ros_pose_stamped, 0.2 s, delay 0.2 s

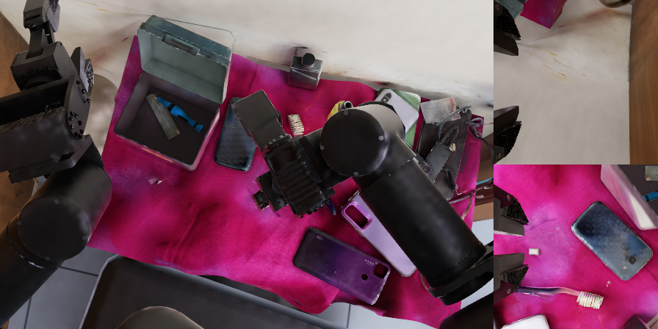R 324 -8 65, 3 5 -100, 74 -68 -1, 22. L 417 339 262, 68 31 -67, 51 45 73, 62. Camera 200 9 1060, 14 5 -99, 32 -95 0
right_pose: {position: {x: 0.3239, y: -0.0078, z: 0.0648}, orientation: {x: -0.915, y: -0.402, z: -0.022, w: 0.017}}
right_gripper: {position: 0.0220}
left_pose: {position: {x: 0.4174, y: 0.3389, z: 0.2616}, orientation: {x: 0.416, y: 0.812, z: 0.319, w: 0.256}}
left_gripper: {position: 0.0617}

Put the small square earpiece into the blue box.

right_pose: {position: {x: 0.3261, y: -0.0265, z: 0.0563}, orientation: {x: -0.922, y: -0.388, z: -0.004, w: -0.002}}
right_gripper: {position: 0.0225}
left_pose: {position: {x: 0.4176, y: 0.3386, z: 0.2617}, orientation: {x: 0.417, y: 0.812, z: 0.319, w: 0.256}}
left_gripper: {position: 0.0618}
